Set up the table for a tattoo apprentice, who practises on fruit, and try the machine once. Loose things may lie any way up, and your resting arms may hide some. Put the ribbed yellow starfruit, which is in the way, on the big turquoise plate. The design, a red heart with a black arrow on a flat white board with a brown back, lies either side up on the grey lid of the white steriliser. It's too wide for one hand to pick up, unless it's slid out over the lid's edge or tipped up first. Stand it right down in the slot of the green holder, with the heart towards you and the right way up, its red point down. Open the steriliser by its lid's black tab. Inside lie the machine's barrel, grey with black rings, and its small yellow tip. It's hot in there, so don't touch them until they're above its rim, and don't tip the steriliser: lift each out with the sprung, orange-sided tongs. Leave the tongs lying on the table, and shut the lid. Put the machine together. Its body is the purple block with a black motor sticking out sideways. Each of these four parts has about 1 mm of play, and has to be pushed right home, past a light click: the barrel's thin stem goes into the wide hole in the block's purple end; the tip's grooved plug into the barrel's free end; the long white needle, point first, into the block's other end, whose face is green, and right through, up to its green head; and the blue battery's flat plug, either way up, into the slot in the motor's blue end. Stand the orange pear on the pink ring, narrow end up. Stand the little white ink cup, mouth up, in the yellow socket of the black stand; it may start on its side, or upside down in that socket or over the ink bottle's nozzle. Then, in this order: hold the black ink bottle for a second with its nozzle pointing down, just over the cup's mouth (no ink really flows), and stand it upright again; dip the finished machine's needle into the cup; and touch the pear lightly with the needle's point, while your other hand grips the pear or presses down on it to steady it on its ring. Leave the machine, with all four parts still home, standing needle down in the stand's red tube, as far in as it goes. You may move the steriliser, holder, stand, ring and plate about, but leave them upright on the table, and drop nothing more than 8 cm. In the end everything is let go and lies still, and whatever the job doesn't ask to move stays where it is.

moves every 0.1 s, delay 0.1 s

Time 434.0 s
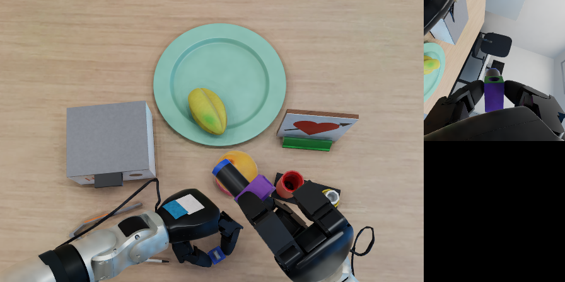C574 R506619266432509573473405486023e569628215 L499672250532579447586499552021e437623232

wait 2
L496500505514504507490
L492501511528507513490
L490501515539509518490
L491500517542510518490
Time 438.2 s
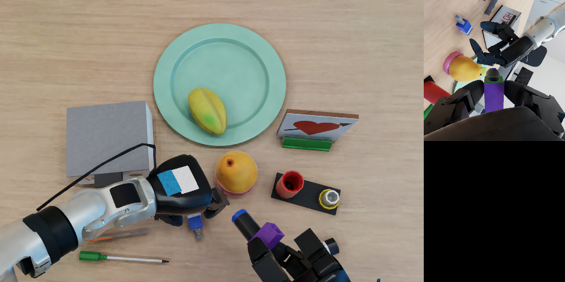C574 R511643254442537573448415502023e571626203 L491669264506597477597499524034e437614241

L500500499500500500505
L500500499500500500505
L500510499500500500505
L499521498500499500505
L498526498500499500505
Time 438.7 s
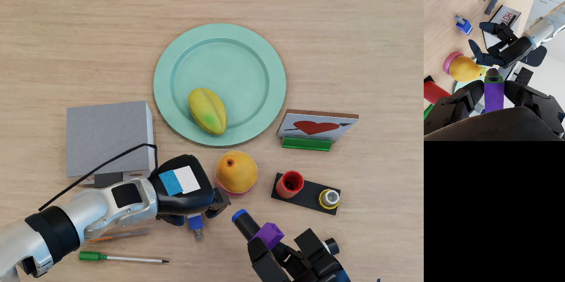C574 R511643254442537573448415502023e571626203 L491671264507597478597498524034e438615241

L496525497500499500505
L496518498500500501505
L496513497499500501505
L498507497499500501470
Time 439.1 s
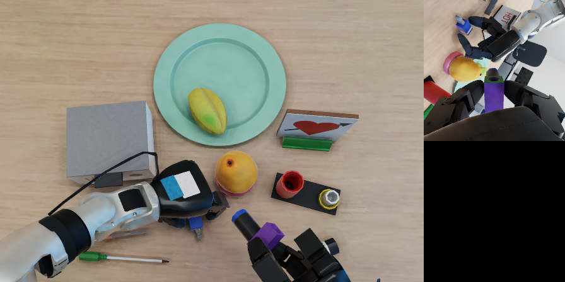C574 R511643254442537573448415502023e571626203 L491678264507597478597498525034e441619241

L499504497499500500470
L499502497499500500480
L499502497500500500488
L499502497500500501488
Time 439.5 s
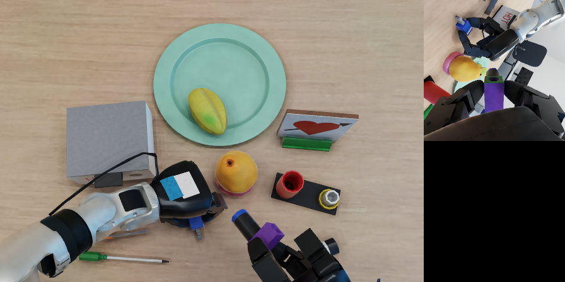C574 R511643254442537573448415502023e571626203 L491678264508597478597498525021e441619241

L499502497499500501488
L499496498
L498490498
L500479499
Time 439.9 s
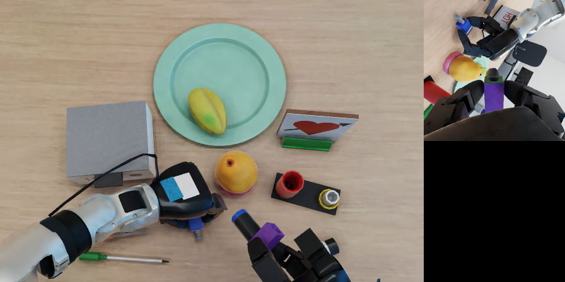C574 R511643254442537573448415502023e571626203 L490678263506597478597500525021e441619240

L502470501
L504476502
L505486502
L504494503
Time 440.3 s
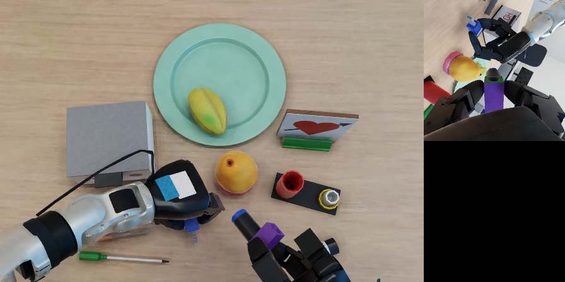C574 R511643254442537573448415502023e571626203 L489672263505597477597501525021e437615240

L502496503
L502497504
L502497504
L501498503
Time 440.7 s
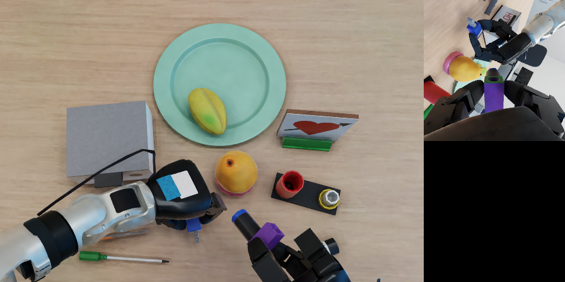C574 R511643254442537573448415502023e571626203 L490671263506597477597500525021e437615240

L501499502
L500499501
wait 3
L507486508497490486490
L514472517493479473490
L518463522490472464490
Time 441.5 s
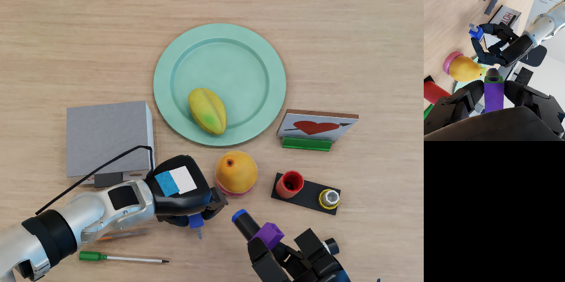C574 R511643254442537573448415502023e571626203 L491669264511597477596496528021e437615240

L519460524489470462490
L519464515492475470490
L520469506494481477490
L513481499497491488490
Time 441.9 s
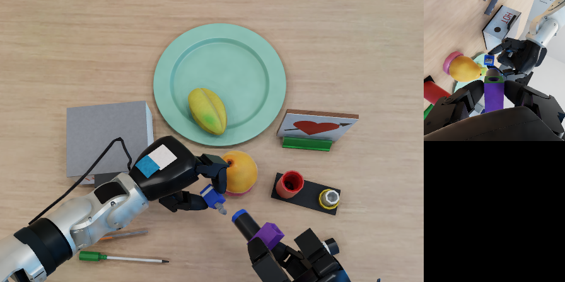C574 R511643254442537573448415502023e571626203 L498655271559577477570465562021e435617236

L506491500499496494490
L502498499
hold
hold
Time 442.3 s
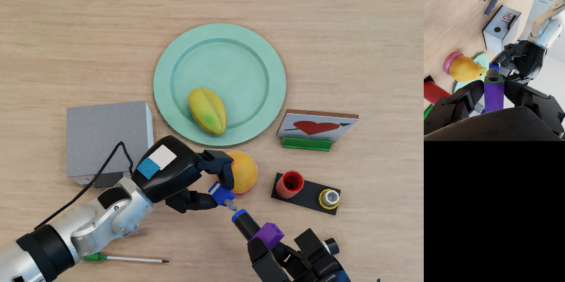C574 R511643254442537573448415502023e571626203 L500652272566572480563460566021e435618235

hold
hold
hold
hold
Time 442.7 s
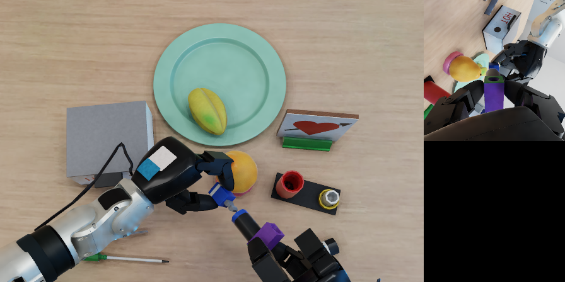C574 R511643254442537573448415502023e571626203 L500652271567572480563460567021e435618235

hold
L502499498
L503497497
L504496495
L504496494
L503498495
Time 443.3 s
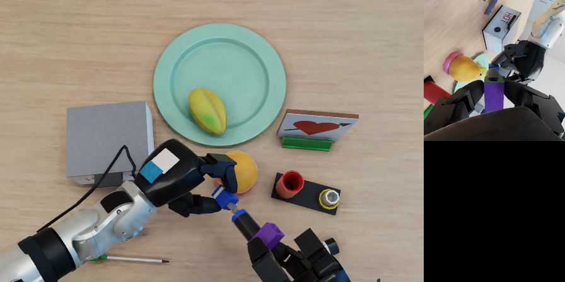C574 R511643254442537573448415502023e571626203 L501651270567571479563460567021e435618234

L504497495
L505497494
L504497494
L505496493
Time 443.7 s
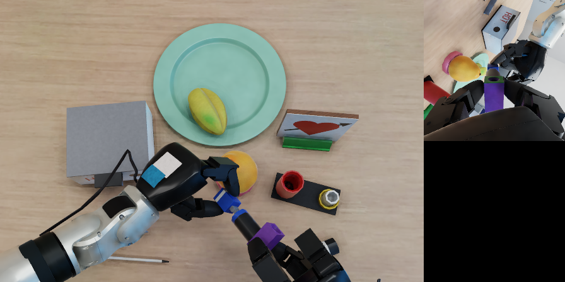C574 R511642254442536573448414501023e571626203 L502651269567572480562461568021e434618234

L506495492
L506495493
L505496493
L507495492
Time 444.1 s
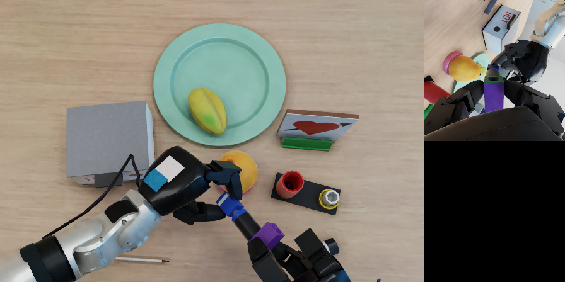C574 R511642254442537573448415502023e571626203 L503650267566572480562461568021e434618233

L506496493
L504497495
L504497495
L504497495
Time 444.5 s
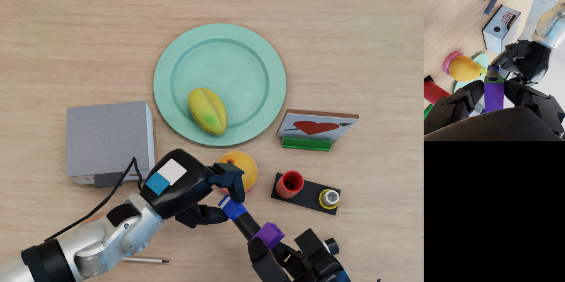C574 R511642254442537573448415502023e571626203 L504649266566573481562461568021e434619233

L504497496
L504497495
L504497496
L503497496
L503498496
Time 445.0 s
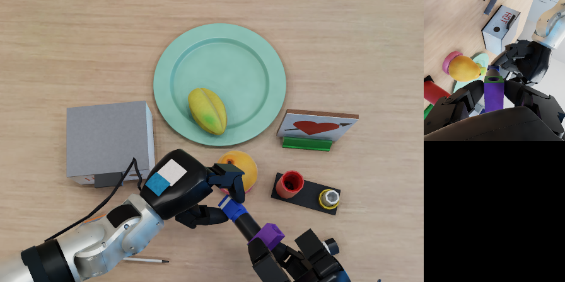C574 R511642254442536573448414501023e571626203 L504649266566573481562461568021e434618233

L503498497
L503498497
L502499498499502498524
L502499499499502498524
L501500500499501499519
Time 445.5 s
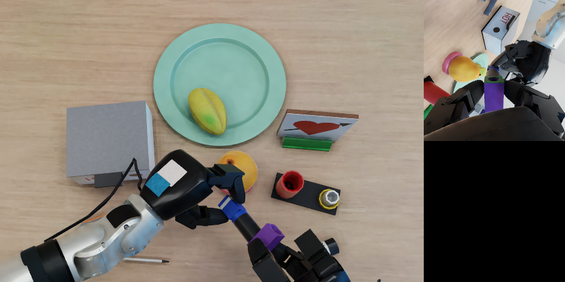C574 R511643254442537572448415502023e571626203 L505648265567571479563460566025e434618233

R500497500 L494505506500497503513
R500498500 L479497512502498505510
L465488518504498507508
L450495518516503517512
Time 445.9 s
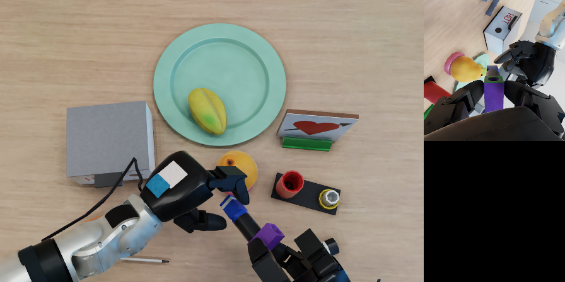C574 R511643254442537572448415502023e571626203 L502647265566572479565459564034e433617233

L446506513527508526512
L442517510535512533515
L440519510537512535513
L438520510537512536516
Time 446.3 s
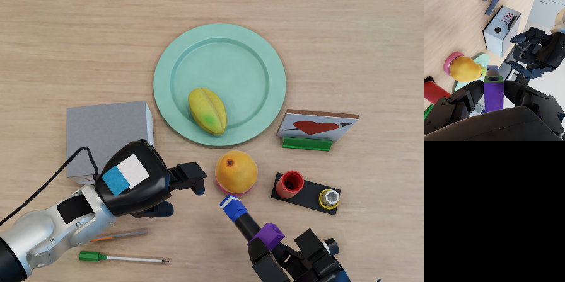C574 R511643254442537573448415502023e571626203 L485648269543590499582462542042e426606230

L437521509537512536514
L437520510538512536516
L435519511539511537514
L455511510527507525511
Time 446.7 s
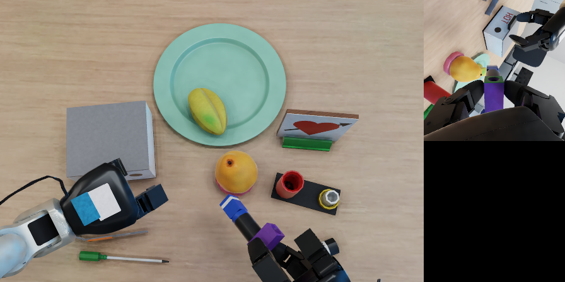C574 R511643254442537573448415502023e571626203 L469655269513594530597481516051e423601226

L475503509514502513508
L487498508505498505507
L489499506503497503506
L489499506503497503506
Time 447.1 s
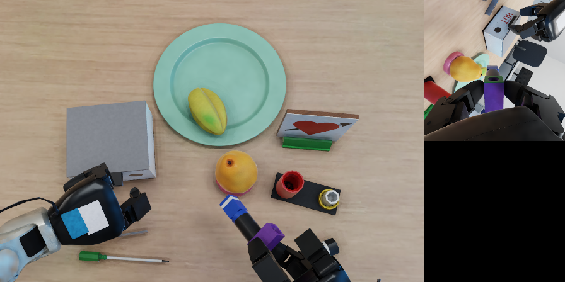C574 R511643254442537573448415502023e571626203 L460658270500587550600496505057e422600224

L489499506503497503505
L492499504502498502505
L495500502501498501505
L497500501500499501505
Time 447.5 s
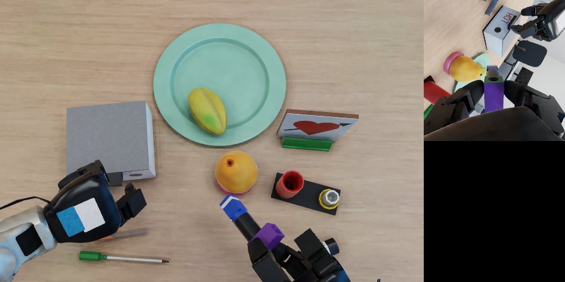C574 R511643254442537573448415502023e571626203 L458658271498586552600498507057e422600224

L498500501500499500505
L499500500500500500505
L499500500500500500505
L500500500500500500505
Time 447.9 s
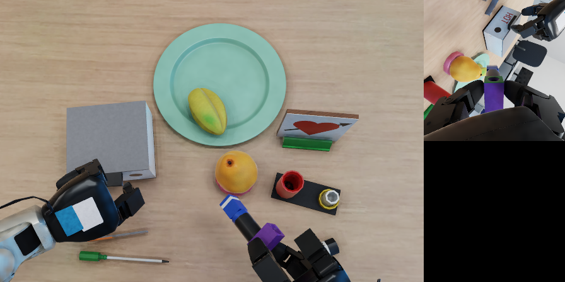C574 R511643254442537573448415502023e571626203 L458658272497585552600499508057e422600224

L500500500500500500505
L500509503500500500505
L499517507500500500505
L499520509500500500505
L498518509500500501505
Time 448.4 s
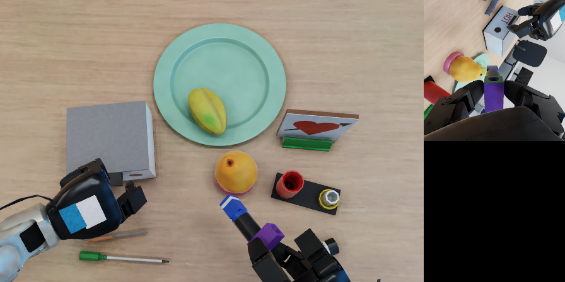C574 R511643254442537573448415502023e571626203 L458661273497586552600498508058e423603225

L498512506500500501505
L499508504500500500505
L500504502500500500475
L501501502500501500475
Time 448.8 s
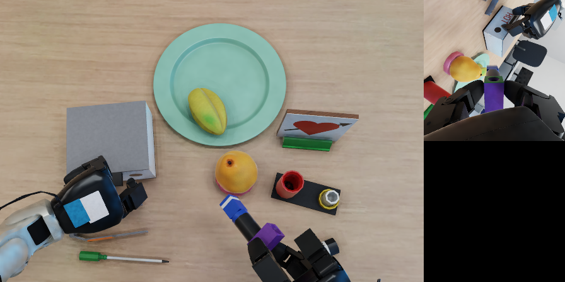C574 R511643254442537573448415502023e571626203 L457665275496586551600499509058e425607227

L501500501500501500482
L502499501500501500492
hold
hold
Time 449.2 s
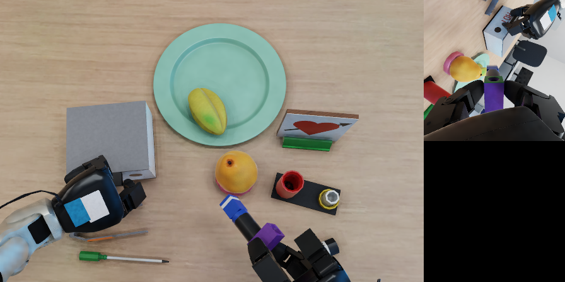C574 R511643254442537573448415502023e571626203 L457666275497586551600499508041e425606227

hold
L501490501503500500507
L501480501506500500500
L501467503509500500500
L501461506510500500500
L501458511511500500500
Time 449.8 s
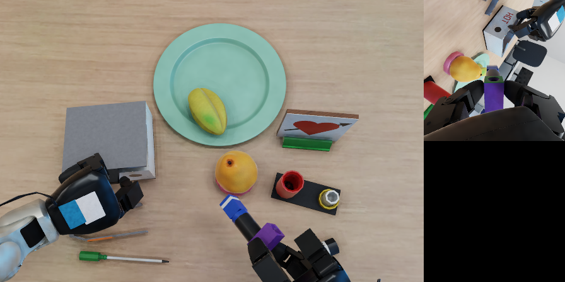C574 R511643254442537573448415502023e571626203 L457659275496582557600500507040e423602226

L500459515511499500500
L500461519512500499500
L500462524512500499500
L499465529512500499500
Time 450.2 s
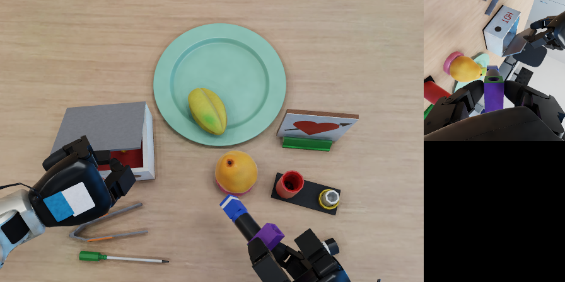C574 R511643254442537573448415502023e571626203 L456646280494574567600501507039e422595225

L498467532512500500500
L497472535512500500500
L496475537512500500500
L496480539512500500500
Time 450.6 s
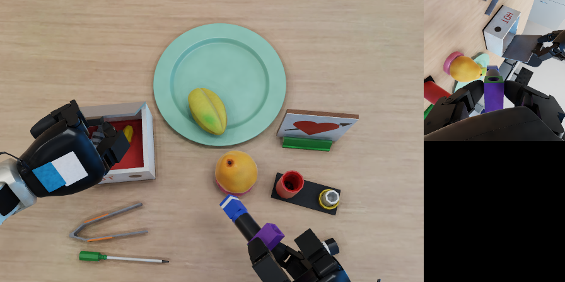C574 R511643254442537573448415502023e571626203 L456636291494565576600500507038e423595228

L495484540512500500500
L493489535510499501500
L491493529508498501500
L492495523507498501500
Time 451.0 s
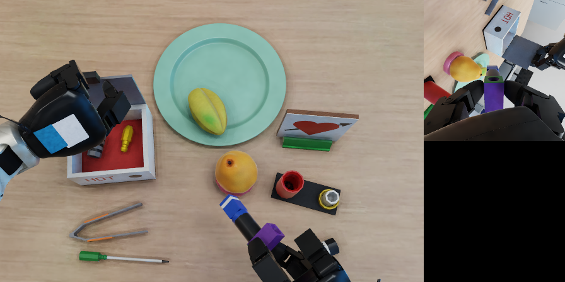C574 R511643254442537573448415502023e571626203 L456632304496555583600499506038e426599235

L493496520506498501500
L494497512504499501500
L496496506
L498496503502499500530
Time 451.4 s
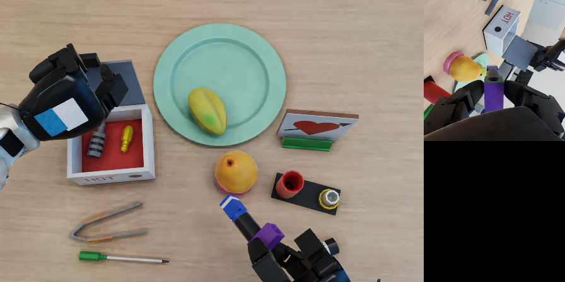C574 R511643254442537573448415502023e571626203 L455632309494551586600500506038e429602238

L500495502502500499530
L500495502502500499523
L500495502502500499515
L500496502501499499511
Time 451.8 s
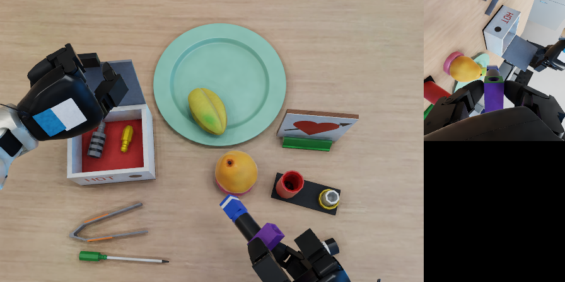C574 R511643254442537573448415502023e571626203 L454632309494551586600500507055e429602238

L500496502501499499508
L500497502501500499507
L500498501501500499506
L500499500500500500505
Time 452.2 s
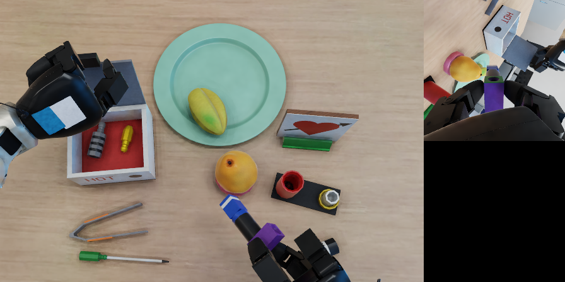C574 R511643254442537573448415502023e571626203 L454631310494550587600500507059e429602238

L500500500500500500505
L500501500499500500505
L499501500500500500505
L501486493499500500505
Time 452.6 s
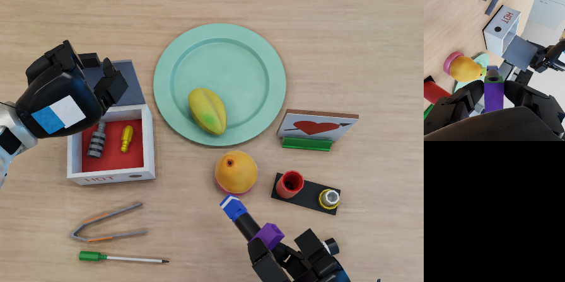C574 R511643254442537573448415502023e571626203 L454631310494549587600499507059e429602238

L502470487499499499505
L508482474492490487505
L515502466485482475505
L518516463481475467505
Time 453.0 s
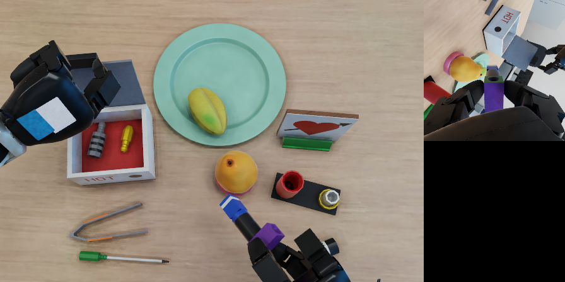C574 R511643254442537573448415502023e571626203 L454625304490555583599494516060e425597233

L517516465481472465505e493509476
L514520465480470464505e496514479
L513517466481470464505
L513517466481470465500
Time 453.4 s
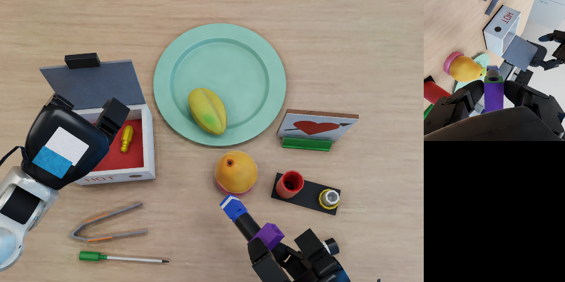C574 R511643254442537573448415502023e571626203 L458633291493579561578466553060e422600224

L512522464480471466500
L505530462479469469500
L497538461478468471500
L485547461477467475500
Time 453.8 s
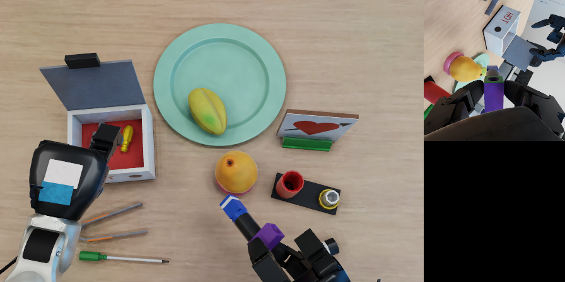C574 R511643254442537573448415502023e571626203 L460643278510593537535462586060e423608217

L478552462477468479500
L473555463477469481496
L472557462476469481500
L482536476485480488500
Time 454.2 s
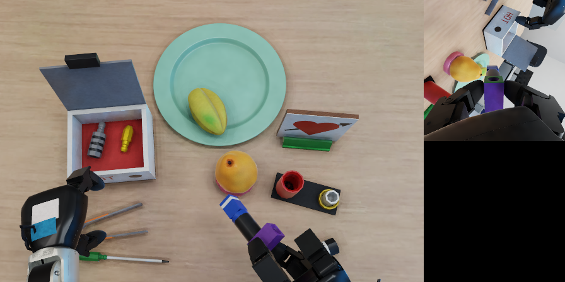C574 R511643254442537573448415502023e571626203 L452663265525596514488489599060e426616207

L492516489494491495500
L500504495
L502502495
L502502495
